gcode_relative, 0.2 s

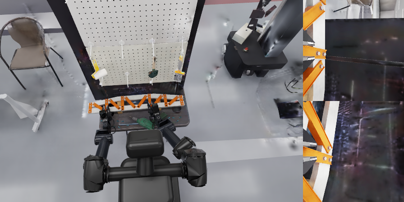R 609 -45 88, 92 28 -27, 29 -96 1, 18. L 592 322 88, 97 15 -21, 16 -99 3, 18. Camera -129 -26 1452, 49 -2 -87, -5 -100 -1

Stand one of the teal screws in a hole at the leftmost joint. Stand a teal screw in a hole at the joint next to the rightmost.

T1 G91 G1 X0.8 Y1.9 Z8.9 A-0.8 B2.3 C-3.3 S20.5
T2 G91 G1 X0.5 Y0.9 Z8.2 A-0.2 B3.0 C-2.9 S19.9
